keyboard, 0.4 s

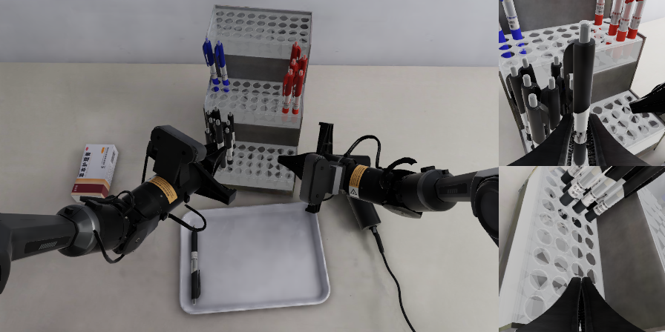R 59 643 408, -78 38 49, 14 -66 74, 0. L -65 566 378, 54 35 77, 82 0 -57, 10. Camera 718, -1 85 52, 100 2 0

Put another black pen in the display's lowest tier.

L> d4 f2 w7 x10
